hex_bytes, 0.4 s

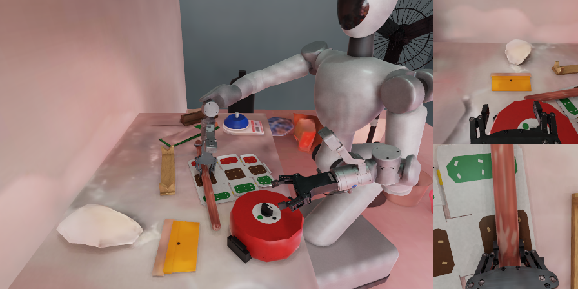R -52 621 834, -8 93 -36, -98 -14 -16, 29. L 156 434 494, -95 30 -3, -4 -4 100, 70. Camera 646, 0 51 86, 100 1 0

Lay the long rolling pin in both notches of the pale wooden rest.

8C091F59E76C7FA7CEDDF800800800800800800000
